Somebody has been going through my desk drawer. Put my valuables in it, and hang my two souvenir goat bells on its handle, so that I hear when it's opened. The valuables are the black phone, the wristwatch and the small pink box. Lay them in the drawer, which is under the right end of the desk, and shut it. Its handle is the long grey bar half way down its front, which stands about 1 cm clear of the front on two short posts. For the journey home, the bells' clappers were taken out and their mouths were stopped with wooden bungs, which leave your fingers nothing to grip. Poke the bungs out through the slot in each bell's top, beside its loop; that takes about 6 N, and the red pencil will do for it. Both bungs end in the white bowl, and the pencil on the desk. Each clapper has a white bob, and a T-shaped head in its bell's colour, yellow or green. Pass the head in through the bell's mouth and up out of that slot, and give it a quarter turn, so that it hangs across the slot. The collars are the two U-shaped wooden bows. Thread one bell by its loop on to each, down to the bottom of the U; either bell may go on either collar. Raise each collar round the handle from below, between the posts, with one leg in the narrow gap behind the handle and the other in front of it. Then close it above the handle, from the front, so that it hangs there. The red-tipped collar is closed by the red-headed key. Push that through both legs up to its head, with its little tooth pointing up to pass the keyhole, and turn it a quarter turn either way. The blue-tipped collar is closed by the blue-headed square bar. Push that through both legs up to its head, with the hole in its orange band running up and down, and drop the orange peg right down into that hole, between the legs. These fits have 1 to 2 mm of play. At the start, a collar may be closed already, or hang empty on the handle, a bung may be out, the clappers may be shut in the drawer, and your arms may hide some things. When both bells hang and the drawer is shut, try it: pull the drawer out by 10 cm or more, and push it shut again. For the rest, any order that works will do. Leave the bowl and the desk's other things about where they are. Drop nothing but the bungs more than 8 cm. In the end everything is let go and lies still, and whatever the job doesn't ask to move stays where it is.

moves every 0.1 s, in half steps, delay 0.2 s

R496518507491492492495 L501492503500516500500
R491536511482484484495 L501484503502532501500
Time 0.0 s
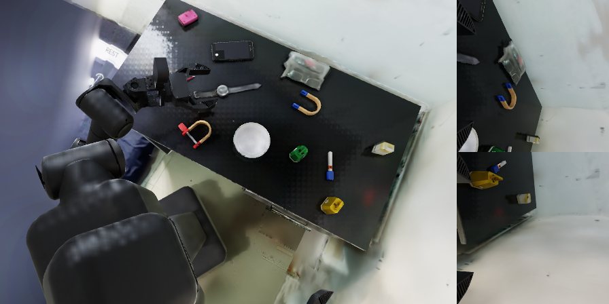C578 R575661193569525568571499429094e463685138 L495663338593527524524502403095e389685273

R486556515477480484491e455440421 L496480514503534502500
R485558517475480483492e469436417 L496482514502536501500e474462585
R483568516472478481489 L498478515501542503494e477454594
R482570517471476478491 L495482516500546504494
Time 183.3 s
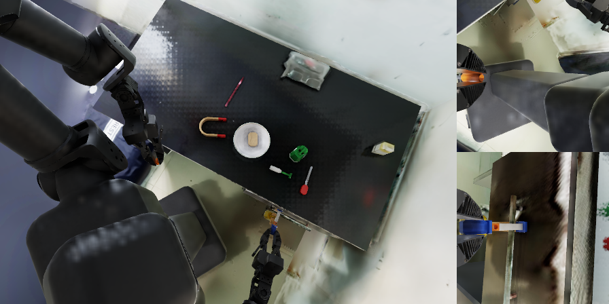C578 R541732225531562572592500461018e474671115 L447683280514577438404495471010e406563314

L591536413475486480490
L592530411476482478490
L594528415478478479490
L598518417477472481490
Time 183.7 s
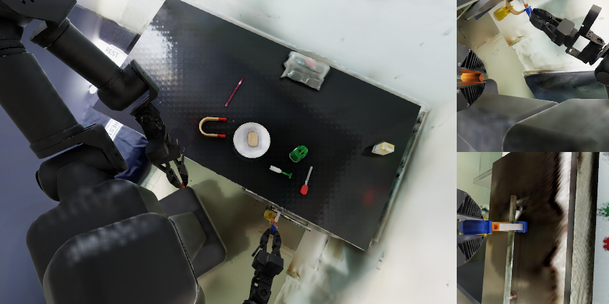C578 R541732225531562572592500461018e474671115 L466691262532560427407504463010e401589332

L603512420477468481490
L608500430478462482490
L615492442478456482490
L615480458477450484490
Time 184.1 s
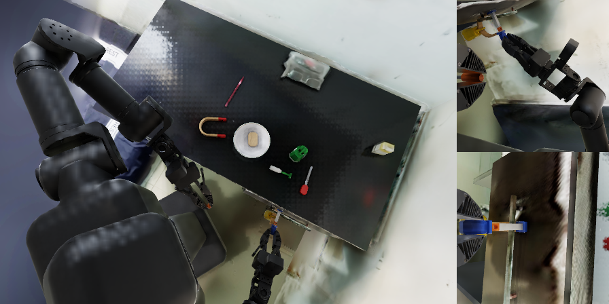C578 R541732225531562572592500461018e474671115 L488696246555543429419510443010e394628335

L617476473477446488490
L615462493477448488490
L612450508475448487490
L566470507485470493490
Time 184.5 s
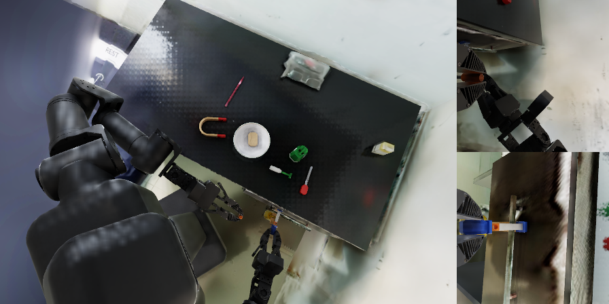C578 R541732225531562572592500461018e474671115 L513691240583526450447507415010e391663319

L517492499496494500490
L501504503
hold
hold
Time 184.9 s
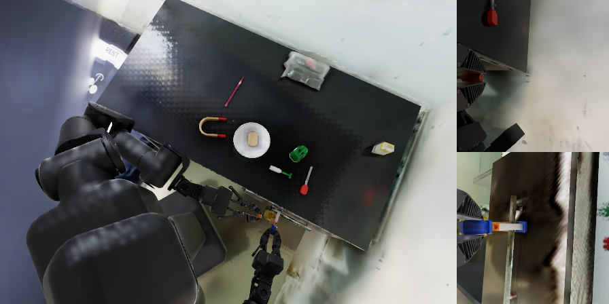C578 R541732225531562572592500461018e474671115 L524686240591518464463501407010e394676308

L500498496498500499490e495506490
L503488488498502496490e483518459
L505484484497504493490e468530422
L503492495e458528397
L500510512500494504490e453518389
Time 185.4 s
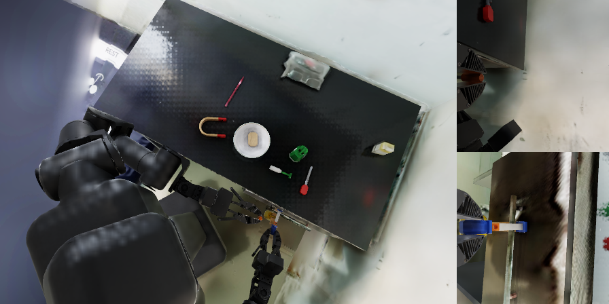C578 R541732225531562572592500461018e474671115 L524684238591515461461501408010e392678302

L495522523502492508490e458508399
L494520522500494507490e471500433
L496512514e486498473
L500502504
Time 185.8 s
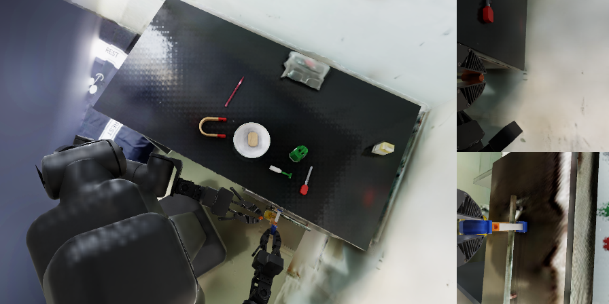C578 R541732225531562572592500461018e474671115 L524686240591517463462501407010e385682283

hold
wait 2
L512524491
L526550481
L528558477
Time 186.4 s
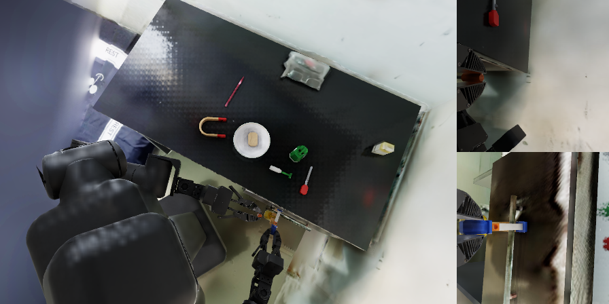C578 R541732225531562572592500461018e474671115 L524688241592518464463501407010e384682280

L528554477
L532558478
L529552480
L532550482
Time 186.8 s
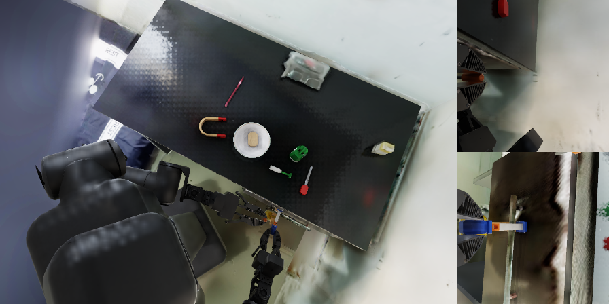C578 R541732225531562572592500461018e474671115 L530698236592518464463501407010e390685277

L534546483
L529540487
L526530492
L525526494e529510511
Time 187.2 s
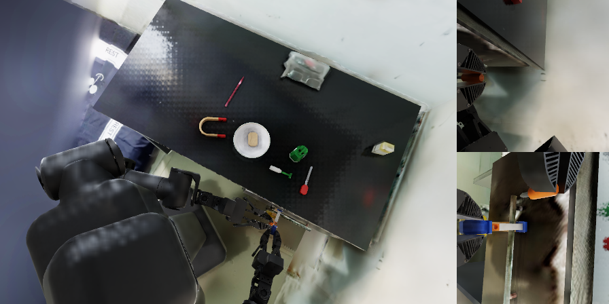C578 R541732225531562572592500461018e474671115 L537708233592518464463501407010e397689274

L520522494e527508517
L515518495
L512514496
L508508498
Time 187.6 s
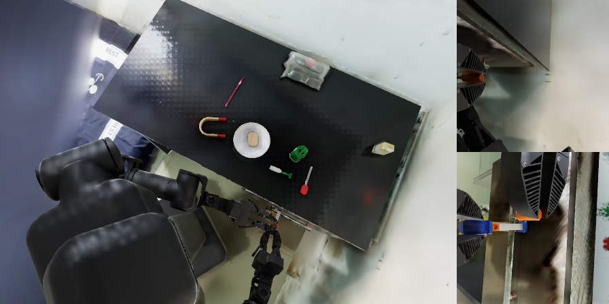C578 R541732225531562572592500461018e474671115 L541713232592518464464501407010e402691275

L506508499
L506510499e513502517
L508512498e515502521
L507512500
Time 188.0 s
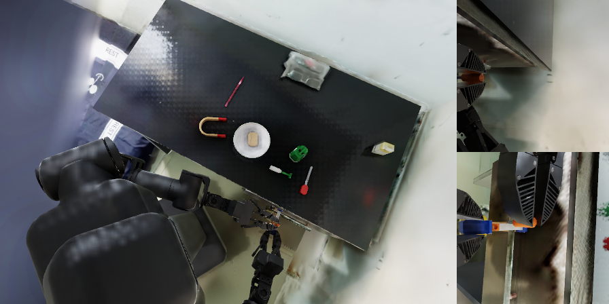C578 R541732225531562572592500461018e474671115 L543715231592518464464501407010e404691275

L506510499
L501506498
hold
hold
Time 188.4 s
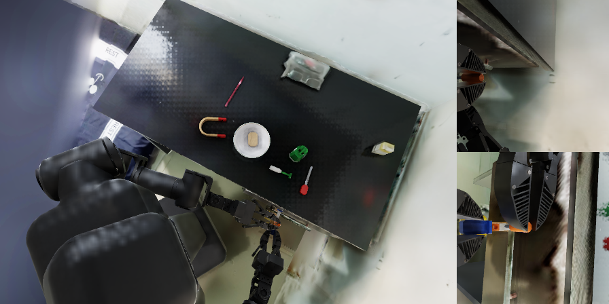C578 R541732225531562572592500461018e474671115 L544717231592518464463501407010e406692277

hold
L500508500
L500514500499500497490
L500514500
L500514500
L502510501e508500514
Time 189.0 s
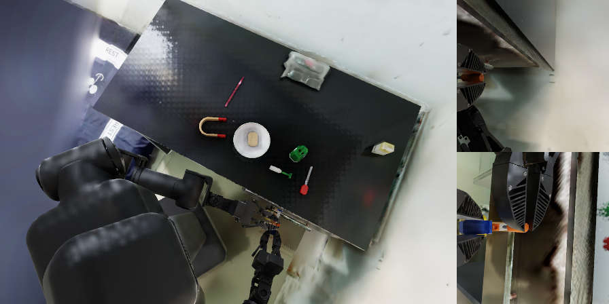C578 R541732225531562572592500461018e474671115 L544718231592517464463501407010e407692277

L500510500e508500517
L500510500
L500512500
L500510500
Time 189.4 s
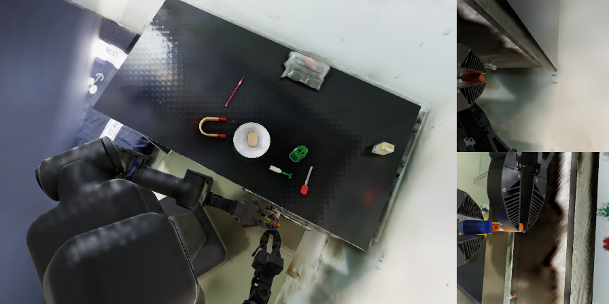C578 R541732225531562572592500461018e474671115 L544721231592517464463501407010e408692279

L500504500
hold
hold
hold
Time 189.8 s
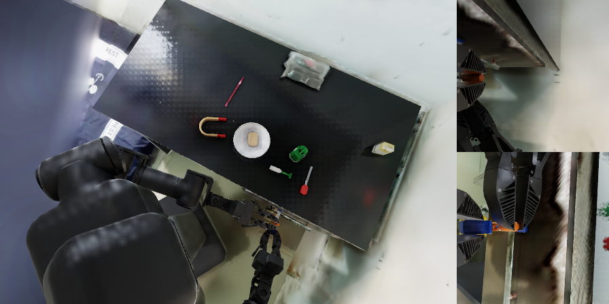C578 R541732225531562572592500461018e474671115 L544722231592517464463501407010e408692279

L502502501
L503506499499500497490
L501512498
L498516499
L500508500
L501508498e508500514
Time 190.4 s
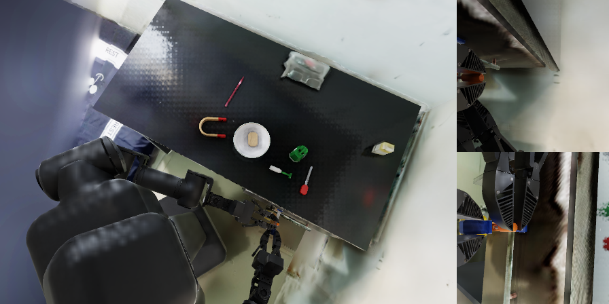C578 R541732225531562572592500461018e474671115 L544724231592516464464501407010e409692279

L501510498e509500515
L498510499
L500504500
hold
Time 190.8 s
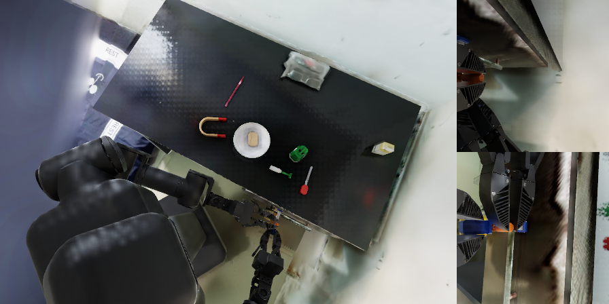C578 R541732225531562572592500461018e474671115 L544725231592516464463501407010e410692280

hold
hold
L500502500500500500508
hold
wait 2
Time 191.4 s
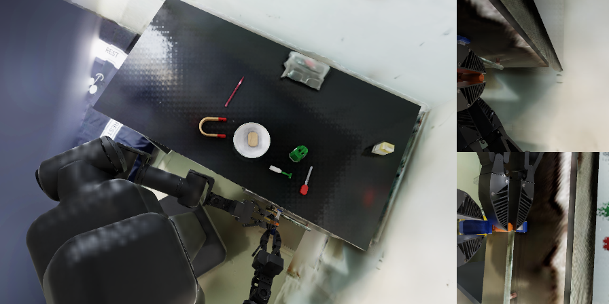C578 R541732225531562572592500461018e474671115 L544726231592516464463501407010e410692280

hold
L500500500500500500514
L500500500500500500506
hold
L498502496
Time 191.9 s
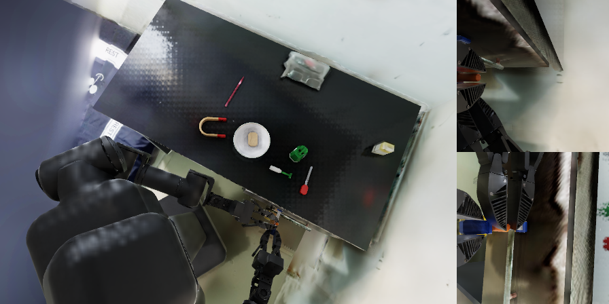C578 R541732225531562572592500461018e474671115 L545726232592516464464501407015e410692280

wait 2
L481494505
L465488511
R505500496 L457476516
R510498495 L457466521
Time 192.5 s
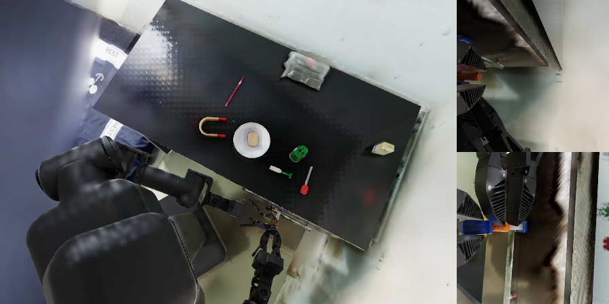C578 R541732225531562572592500461018e474671115 L542725231592516464463501407016e408691281

R517498492 L447446517
R521498489 L441434516
R530498486 L443420517
R537498483 L445416520
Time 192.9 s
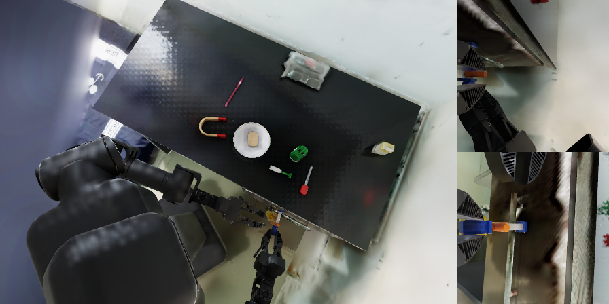C578 R542732224530562572592500461018e475671114 L531717234592516464463501407016e397687287

R540498480 L451404531
R540498480 L455398538
R540498480 L466412536510506495500
R540498480 L473432528520512494500
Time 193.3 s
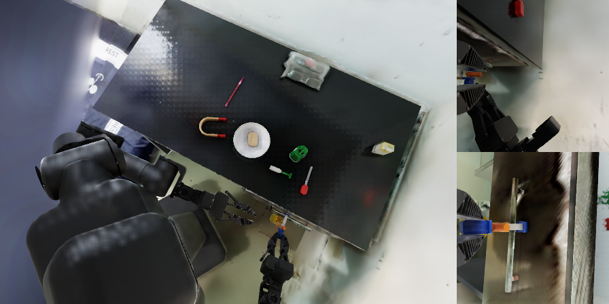C578 R548732221530562573592500461017e477671114 L520700239592517464463501407016e387678296

R540498480 L486466519536522491500
R540498480 L496490514550532488500
R539498482 L502494527552534487500
R537498483 L502486534552536487500
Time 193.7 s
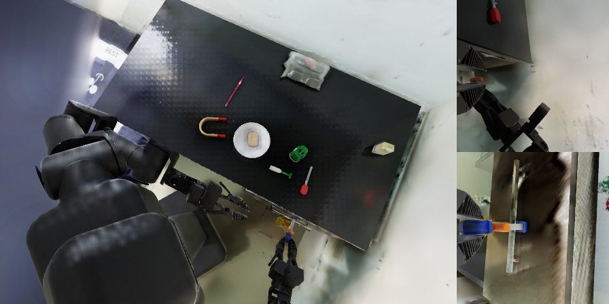C578 R555732217530562573592500461017e480670114 L515690242587521455451519415016e385668309

R527498486 L499480544552538487500
R521500489 L497474550551538489500
R516500493 L492472559552538492505
R513500494 L489470564553538495505
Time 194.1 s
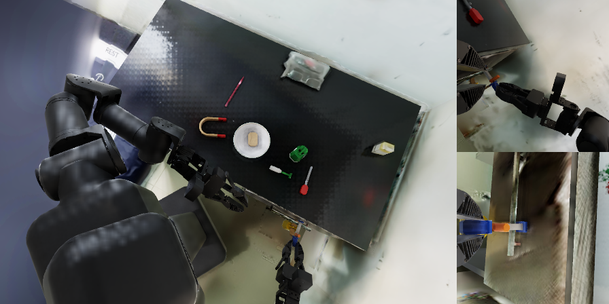C578 R561732214530562573592500461017e483670114 L513689248573535442433549445016e391657324

R510500495 L484470572554536500505
R508500495 L480472579556532501500
R507500497498502499514 L477472591556530504500
R507500497498502499512 L474476599557528507500
